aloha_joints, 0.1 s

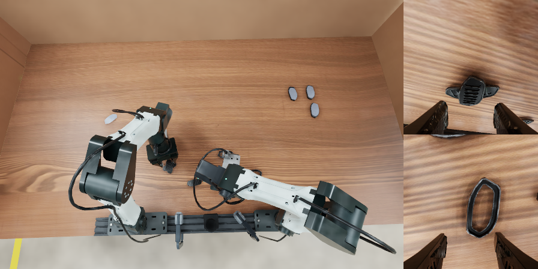R joints 63 86 44 -46 10 72, 136 -56 36, 17 -2 -99, -19 -98 -2, 46. L joints -16 107 60 -63 13 -28, 210 154 34, -36 -10 -93, 27 -96 0, 36. Camera 19 0 903, 32 3 -95, -2 -100 -4
[-0.286, 1.861, 1.045, -1.095, 0.224, -0.496, 0.38, 1.094, 1.499, 0.764, -0.795, 0.167, 1.265, 0.49]

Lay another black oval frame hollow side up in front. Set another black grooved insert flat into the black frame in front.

[-0.297, 1.894, 1.025, -1.057, 0.208, -0.463, 0.39, 1.058, 1.537, 0.719, -0.740, 0.173, 1.272, 0.47]
